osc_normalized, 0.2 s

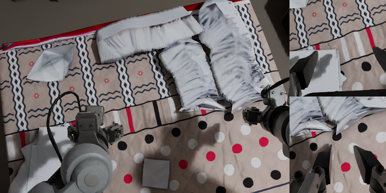R 362 -311 134, 40 -1 -92, -38 -91 -15, 34. L 460 64 124, 50 -11 -86, -28 -96 -4, 80. Camera 150 42 1137, 32 -11 -94, -32 -95 0

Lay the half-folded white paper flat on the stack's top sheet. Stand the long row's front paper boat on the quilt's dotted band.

[0.039, -0.008, -0.046, 0.017, 0.103, -0.101, 0.33, -0.143, -0.108, -0.049, 0.031, 0.129, -0.030, -0.59]
